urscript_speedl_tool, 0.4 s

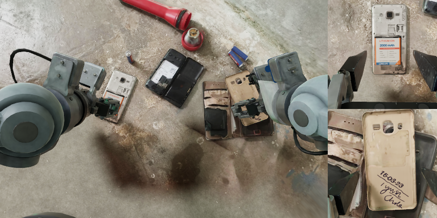R 205 681 165, -9 96 26, 94 0 33, 84. L -145 631 163, 13 93 34, 94 -1 -35, 62. Camera 706, -1 98 21, 100 1 0

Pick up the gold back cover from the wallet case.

speedl(in_tool([-0.001, 0.000, 0.000, 0.00, 0.00, 0.00]), a=5) # right
rq_move(43) # right
speedl(in_tool([0.000, 0.000, 0.000, 0.00, 0.00, 0.00]), a=5) # left
rq_move(99) # left
